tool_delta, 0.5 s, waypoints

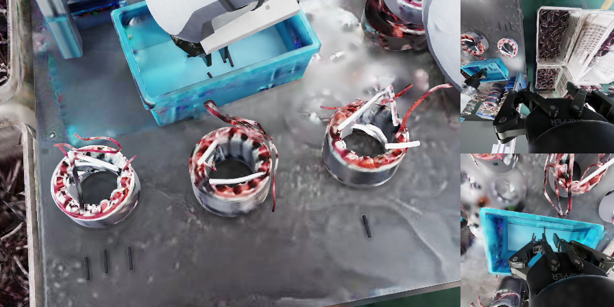R -49 757 552, -2 100 -1, -87 -2 -49, 24. L -426 462 250, -12 88 45, -97 -1 -24, 88. Camera 856, -3 89 45, 100 3 0

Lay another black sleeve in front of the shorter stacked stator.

R486500584503500497501
